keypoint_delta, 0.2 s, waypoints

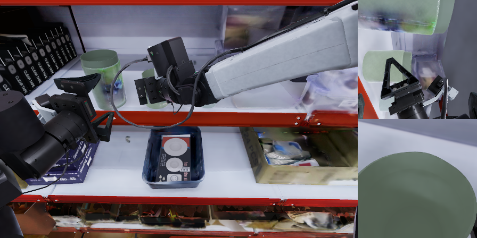R -64 265 476, -36 41 84, 92 -1 40, 98. L -174 217 336, 28 0 96, -4 -100 1, 98. Camera 332, 0 64 77, 100 0 0

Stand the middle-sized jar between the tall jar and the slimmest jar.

R504495491495500498504500502 L502499499499495499500504499
